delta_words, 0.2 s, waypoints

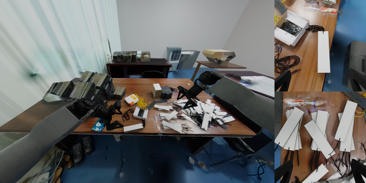R 316 382 400, -42 91 0, -1 0 100, 89. L -99 408 283, 69 71 17, 22 1 -97, 89. Base. Camera 534, 0 58 82, 100 0 0

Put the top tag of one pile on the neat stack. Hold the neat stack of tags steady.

R left 1 down 1 cw 1 close 39 L down 2 tipaway 0 close 39 B500500500
